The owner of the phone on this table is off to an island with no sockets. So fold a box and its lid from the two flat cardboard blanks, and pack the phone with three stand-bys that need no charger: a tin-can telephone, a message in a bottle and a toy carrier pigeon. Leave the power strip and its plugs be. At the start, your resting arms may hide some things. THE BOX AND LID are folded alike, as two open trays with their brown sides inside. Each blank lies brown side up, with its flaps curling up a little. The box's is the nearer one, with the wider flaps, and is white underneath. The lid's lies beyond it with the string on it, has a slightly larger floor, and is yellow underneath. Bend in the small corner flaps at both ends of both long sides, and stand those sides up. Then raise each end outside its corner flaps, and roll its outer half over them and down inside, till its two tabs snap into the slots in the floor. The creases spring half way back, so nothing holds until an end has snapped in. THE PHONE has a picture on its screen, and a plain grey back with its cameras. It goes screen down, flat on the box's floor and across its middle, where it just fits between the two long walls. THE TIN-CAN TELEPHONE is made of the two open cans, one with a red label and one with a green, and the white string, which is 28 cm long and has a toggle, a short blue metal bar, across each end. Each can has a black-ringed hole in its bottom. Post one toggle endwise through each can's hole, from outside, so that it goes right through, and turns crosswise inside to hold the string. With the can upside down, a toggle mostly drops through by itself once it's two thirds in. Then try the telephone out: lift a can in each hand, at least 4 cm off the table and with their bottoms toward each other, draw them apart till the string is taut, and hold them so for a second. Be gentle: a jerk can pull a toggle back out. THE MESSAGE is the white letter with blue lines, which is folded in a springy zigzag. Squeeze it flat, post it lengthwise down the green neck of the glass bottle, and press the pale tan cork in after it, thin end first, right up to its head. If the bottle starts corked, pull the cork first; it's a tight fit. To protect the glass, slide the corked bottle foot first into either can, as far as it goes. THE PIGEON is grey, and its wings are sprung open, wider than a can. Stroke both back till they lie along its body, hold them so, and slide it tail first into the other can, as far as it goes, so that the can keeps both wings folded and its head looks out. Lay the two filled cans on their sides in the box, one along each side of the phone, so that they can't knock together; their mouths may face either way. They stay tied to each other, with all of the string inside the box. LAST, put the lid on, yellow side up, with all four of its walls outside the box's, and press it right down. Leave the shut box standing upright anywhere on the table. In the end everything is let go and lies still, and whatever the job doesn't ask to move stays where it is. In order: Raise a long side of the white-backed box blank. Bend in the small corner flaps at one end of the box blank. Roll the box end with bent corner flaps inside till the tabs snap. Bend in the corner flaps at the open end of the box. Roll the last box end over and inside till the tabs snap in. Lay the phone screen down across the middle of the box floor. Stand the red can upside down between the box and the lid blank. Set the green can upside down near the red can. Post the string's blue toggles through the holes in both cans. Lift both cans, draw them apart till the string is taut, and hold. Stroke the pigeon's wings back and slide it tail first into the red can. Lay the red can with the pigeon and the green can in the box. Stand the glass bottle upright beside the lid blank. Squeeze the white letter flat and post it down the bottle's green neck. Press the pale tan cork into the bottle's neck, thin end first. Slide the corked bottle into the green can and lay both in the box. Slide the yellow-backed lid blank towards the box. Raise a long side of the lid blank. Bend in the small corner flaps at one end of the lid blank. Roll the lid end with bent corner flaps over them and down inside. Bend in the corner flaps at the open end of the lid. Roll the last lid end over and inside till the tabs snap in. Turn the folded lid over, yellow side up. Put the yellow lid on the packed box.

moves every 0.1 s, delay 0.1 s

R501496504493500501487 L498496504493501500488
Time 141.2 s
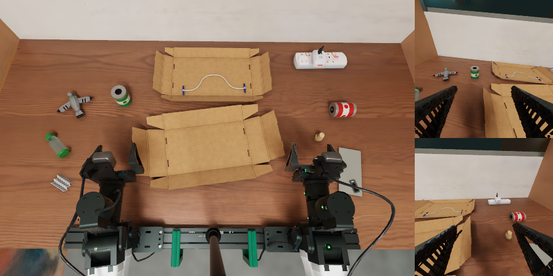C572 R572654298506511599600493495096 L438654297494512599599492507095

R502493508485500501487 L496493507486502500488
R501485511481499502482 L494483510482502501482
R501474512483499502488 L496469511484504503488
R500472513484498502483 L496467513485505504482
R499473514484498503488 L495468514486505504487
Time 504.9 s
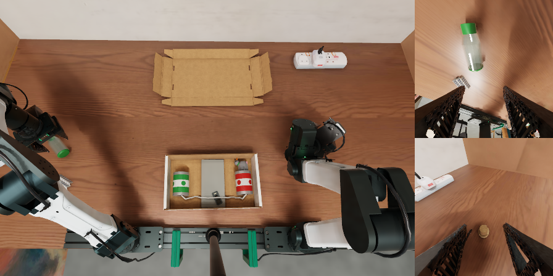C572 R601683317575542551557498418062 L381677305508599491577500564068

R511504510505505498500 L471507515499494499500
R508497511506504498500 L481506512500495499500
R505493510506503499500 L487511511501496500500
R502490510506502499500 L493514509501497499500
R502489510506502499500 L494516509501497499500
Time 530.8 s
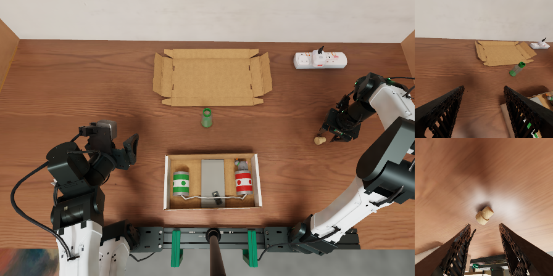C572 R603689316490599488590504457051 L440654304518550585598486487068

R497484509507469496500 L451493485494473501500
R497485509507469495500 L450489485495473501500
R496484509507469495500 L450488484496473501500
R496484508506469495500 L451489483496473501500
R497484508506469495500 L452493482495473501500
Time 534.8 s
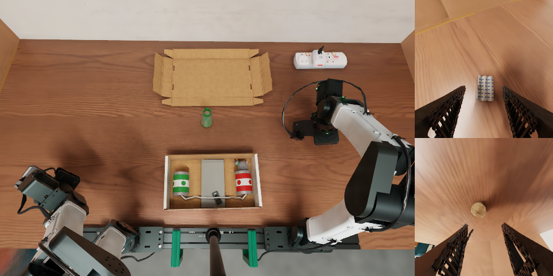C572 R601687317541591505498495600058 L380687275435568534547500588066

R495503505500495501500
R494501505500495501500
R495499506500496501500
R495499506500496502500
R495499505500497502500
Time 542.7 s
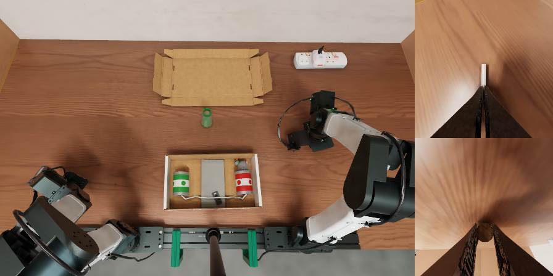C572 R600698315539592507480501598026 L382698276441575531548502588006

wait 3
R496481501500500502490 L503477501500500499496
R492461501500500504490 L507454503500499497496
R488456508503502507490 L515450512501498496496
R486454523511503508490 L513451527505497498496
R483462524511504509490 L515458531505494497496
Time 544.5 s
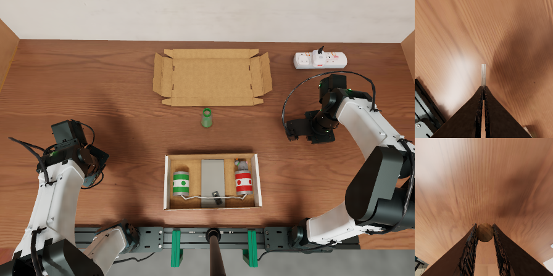C572 R586684316509600501491500600026 L415681288477596514545498589006

R476477515508504512490 L525481526504492490496
R473476516508505514490 L532479530503493487496
R477478515507504511490 L523482526505493491496
R476477515507504511490 L524483526505493490496
R475476515507504512490 L529483525503493488496
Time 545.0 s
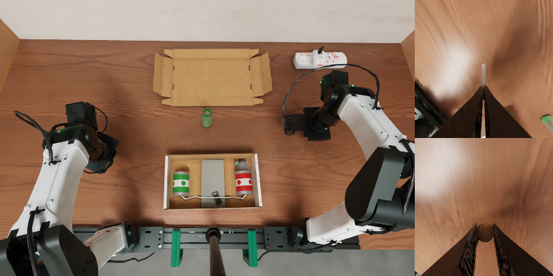C572 R579682317496600503497497600026 L426677294490599510540495592006

R472476515507504514490 L535481530502493486496
R477477514507504512490 L526483525504494489496
R476477513506504512490 L527483525504493489496
R474476513506504513490 L531482525502494487496
R472475515507505514490 L537481529501494485496
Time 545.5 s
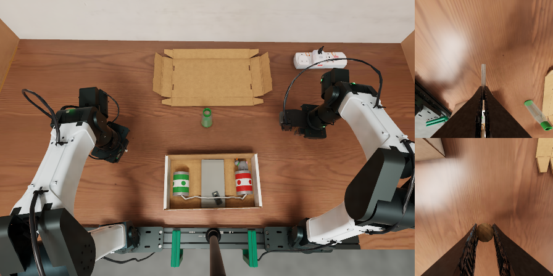C572 R573679318482598504503496600026 L438673301505600505534493594006

R476477513506504512490 L528484524502494488496
R475476513506504512490 L530484524502494488496
R474475513506504513490 L533482524502494487496
R471474513506504515490 L539481528501494484496
R476475512506503512490 L529484522502495487496
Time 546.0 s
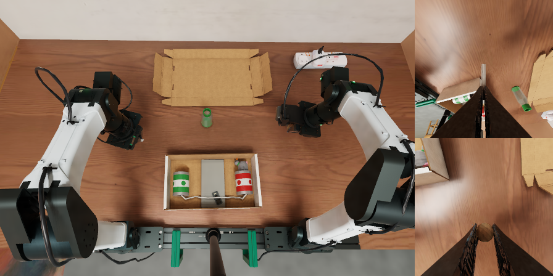C572 R566677320469595507509496600026 L452670308521598502529492595006

R475474513506504513490 L531483523501495487496
R473473513507504514490 L534482523501495486496
R471472514507505515490 L541480528501494484496
R475474512506503512490 L531483521501495487496
R475474511506503513490 L531482521500495486496
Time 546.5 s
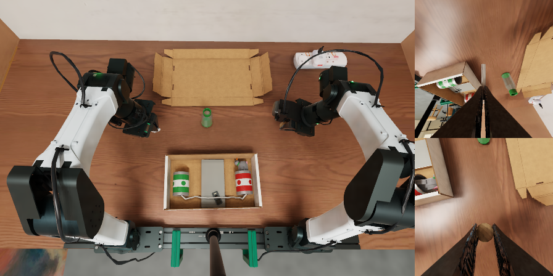C572 R560675321457590509514497599026 L465667315537593500524491597006

R473473511506504514490 L534481522499495485496
R471472511507504515490 L541480526499495483496
R475474508506503513490 L532483519499495486496
R474476505504504514490 L532481519499495486496
R473478504503504515490 L535479522499495485496
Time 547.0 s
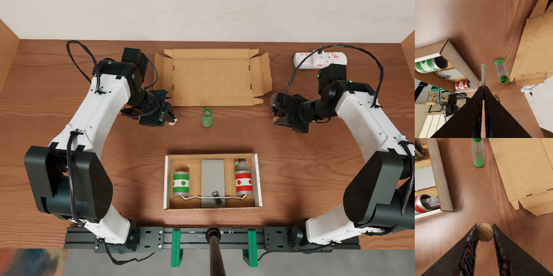C572 R554671324446583515520495598026 L477664320551586497519492598006

R470477503503504516490 L542478526499495483496
R474478501503503513490 L533482520499495486496
R474476501503503514490 L532481520499495485496
R474476502502503514490 L532480522500495485496
R474477501502503514490 L534480523500496485496
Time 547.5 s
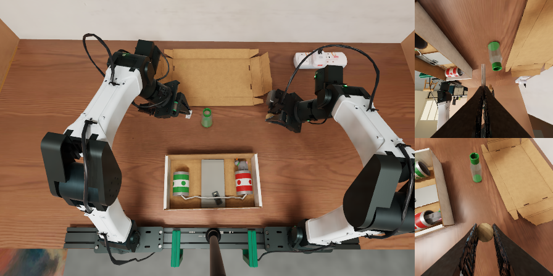C572 R547668326436575519525497597026 L490660327564577496514494599006

R476478500502503513490 L531482518499496486496
R480479499502502511490 L522483515500497489496
R480479499501501511490 L515490512500497491496
R480479500502501511490 L510495511501498493496
R480480500502501510490 L508500509501498495496
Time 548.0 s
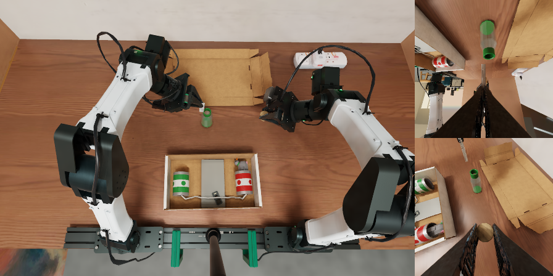C572 R542666327430567523529499596026 L498659331572569496510495599005

R482480498502501510490 L507502507501499496496
R483480498502501509490 L506504505500499496496
R483480498502501509490 L505507503499499496496
R483480498501500508490 L504509502499499497496
R484481498501500508490 L504507502499499497496
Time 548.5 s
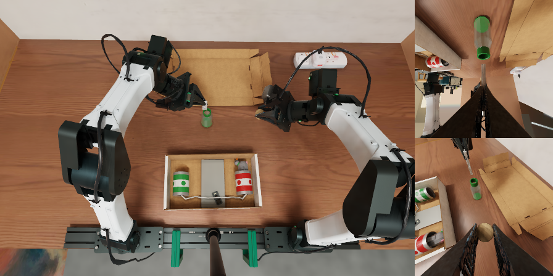C572 R539665328426563525532500595026 L499661332574568498509493599006

R487482498502500507490 L503504501
R489483497502499505490 L503501501
R490483497502499504490 L502500501
R490483498503498504490 L502499502
R490483498503498504490 L502499502
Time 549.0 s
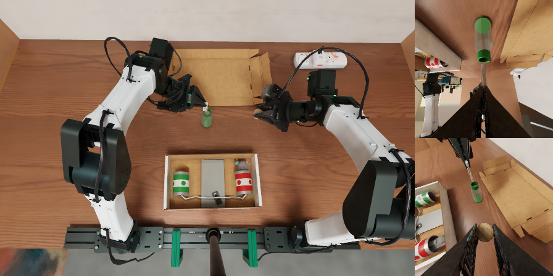C572 R538665328424560525533502594026 L500662332574567497509494599006

R491483498503498503490 L502499502
R491484498503498503490 L502499502
R491483498503498503490 L502499502
R491484498503498503490 L502499502
R491484498503498503490
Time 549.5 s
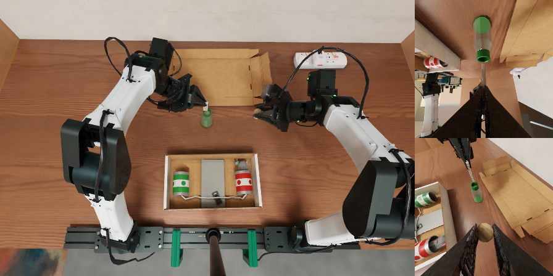C572 R538665328424560525533502594026 L500662333575567498509494599006

R491484498503498503490
R491484498503498503490
R491484498503498503490
R493485498502499503490
R496490500
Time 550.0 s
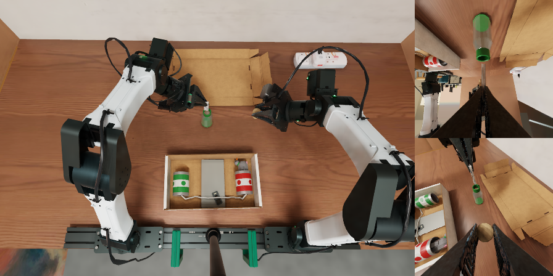C572 R536662327423558525532501595026 L500662333575566498508494599006

R498495501
R498497501
R499497501
R499498501
R499498501
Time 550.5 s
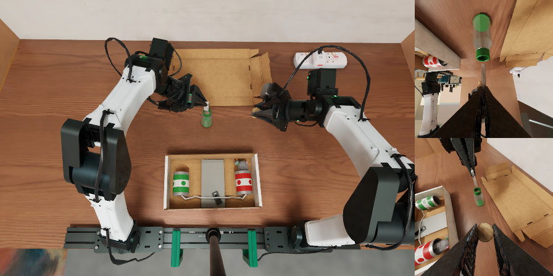C572 R536661327422558525532502595026 L500662333575566498508494599006

R499498501
R499498501
R499498501
R500498501
R500498501
R500498501
R500498501 L500503500
R500498501 L501506501498500501496
R500498501 L501506500
R500498501 L502506501
L503503501498500500496
L503502501
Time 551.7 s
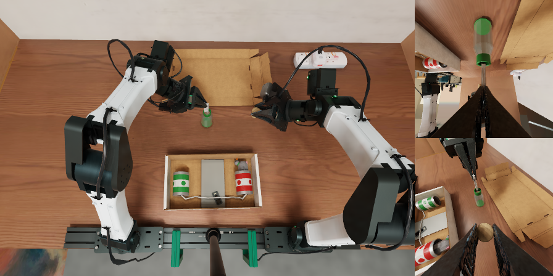C572 R536661327422558525532502595026 L500665333575566496508496600006

L503500501
L502497501
L502495501
L502495501
L502495501
L502495501
L502495501
L502495501
L502495501
L502495502
L501495502
L501495502
